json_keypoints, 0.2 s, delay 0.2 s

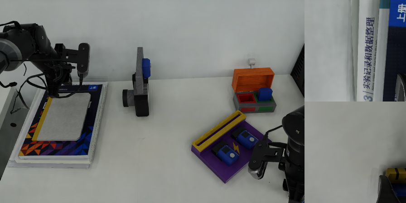R 245 -267 17, -12 -22 -97, 87 -49 0, 33. L 536 287 98, 41 -2 -91, -91 3 -41, 0. Camera 6 29 581, 67 3 -74, 0 -100 -4
{"right": {"points": [259.5, -240.7, 132.8, 221.6, -254.3, 16.6, 268.3, -280.3, 16.8]}, "left": {"points": [487.0, 289.5, 207.6, 526.7, 287.6, 93.9, 545.0, 287.1, 102.1]}}

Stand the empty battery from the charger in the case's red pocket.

{"right": {"points": [258.9, -240.7, 152.7, 226.2, -257.2, 36.5, 262.5, -277.5, 36.7]}, "left": {"points": [486.6, 289.2, 207.4, 526.5, 287.5, 93.8, 544.7, 286.9, 101.9]}}
